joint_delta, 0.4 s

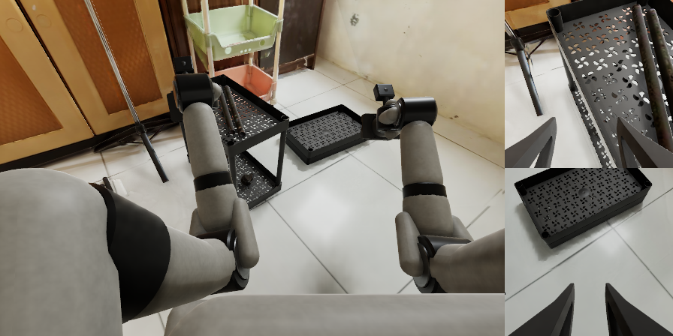R joints -13 5 10 -104 -2 70 -12, 658 -280 289, 71 -3 -71, -4 -100 0, 26. L joints -8 -21 6 -118 -31 75 -10, 651 222 371, 77 18 -61, 23 -97 0, 50. Torso joints 16. Base. Camera 65 60 741, 70 0 -71, 0 -100 0

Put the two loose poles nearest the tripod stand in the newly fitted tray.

R500500500500500500500501 L500501500496500501500502
